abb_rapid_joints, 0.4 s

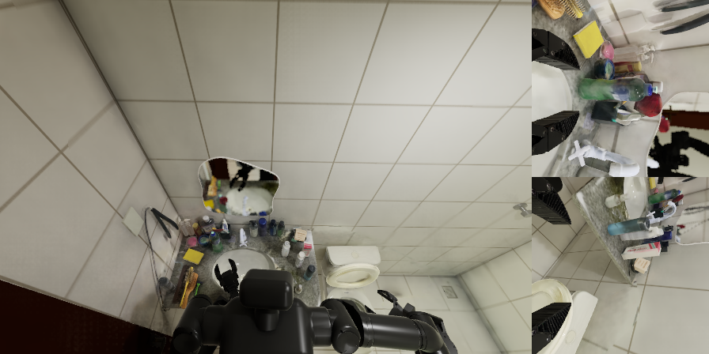R joints 41 -84 56 -67 -104 -82 55, 173 -529 123, 70 56 -44, 62 -78 0, 105. L joints 34 20 -24 -127 16 5 58, 334 239 115, 84 42 -35, 45 -89 0, 62. Camera -99 9 1309, 68 0 -73, 1 -100 1
T_ROB_R: MoveAbsJ [41.0,-84.5,55.8,-67.5,-103.7,-82.1,54.8], vmax, fine, tool0;
T_ROB_R: g_MoveTo 105.2;
T_ROB_L: MoveAbsJ [34.2,19.9,-24.0,-127.0,16.2,4.9,57.7], vmax, fine, tool0;
T_ROB_L: g_MoveTo 61.5;

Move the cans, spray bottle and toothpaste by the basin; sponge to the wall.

T_ROB_L: MoveAbsJ [35.9,17.8,-19.6,-127.9,19.6,3.5,65.6], vmax, fine, tool0;
T_ROB_L: g_MoveTo 61.7;
